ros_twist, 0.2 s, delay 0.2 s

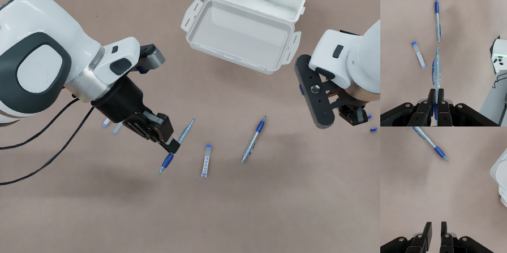R 379 -296 138, 29 -8 -95, 92 29 26, 17. L 276 25 134, -33 -63 -71, -39 -59 70, 8. Camera 0 -3 799, 43 -1 -90, 0 -100 1

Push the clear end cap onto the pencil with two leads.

right_twist: {linear: {x: 0.023, y: -0.117, z: -0.046}, angular: {x: 0.10, y: 0.29, z: -0.10}}
right_gripper: {position: 0.017}
left_twist: {linear: {x: 0.056, y: 0.027, z: -0.021}, angular: {x: 0.35, y: -0.16, z: 0.03}}
left_gripper: {position: 0.005}
